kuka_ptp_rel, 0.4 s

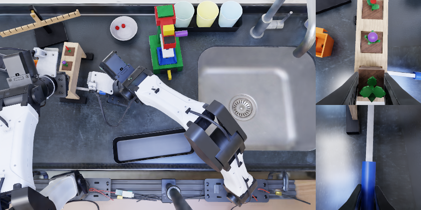R joints 48 121 92 -34 -13 -31, 309 158 54, 10 47 -88, 99 -15 3, 16. L joints 14 75 56 -39 12 16, 329 295 135, 52 -7 -85, -8 -100 3, 31. Camera 60 0 885, 24 0 -97, 1 -100 0

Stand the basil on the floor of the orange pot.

R: GRIP(0.0)
L: PTP_REL {A1 -0.06, A2 -0.42, A3 2.90, A4 -3.28, A5 -0.02, A6 -0.07}
L: GRIP(29.5)
